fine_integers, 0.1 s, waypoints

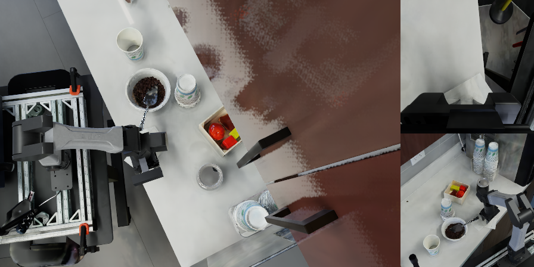R 285 -1 16, 5 -20 -98, -98 -20 -1, 31. Camera 444 -199 1246, 3 19 -98, 99 -12 1
28528,-69,1593,23319,-18963,2539,3059

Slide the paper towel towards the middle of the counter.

27056,-182,1551,22968,-19209,2564,3104
